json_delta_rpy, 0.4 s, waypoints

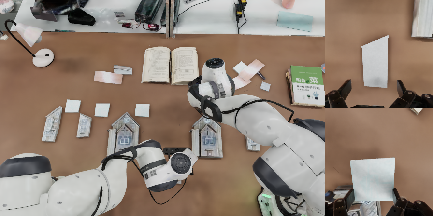R 445 -201 69, -13 -7 -99, 63 -78 -2, 73. L 97 -41 70, 0 1 -100, 4 -100 -1, 87. Camera 1 4 1129, 38 2 -93, 3 -100 -1

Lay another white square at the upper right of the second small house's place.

{"right": {"position": {"x": -30.5, "y": 105.1, "z": -6.4}, "rotation": {"roll": 3.6, "pitch": -5.8, "yaw": 3.6}, "grip": 0.38}, "left": {"position": {"x": -0.1, "y": -0.2, "z": -0.3}, "rotation": {"roll": 0.0, "pitch": 0.1, "yaw": 0.0}}}
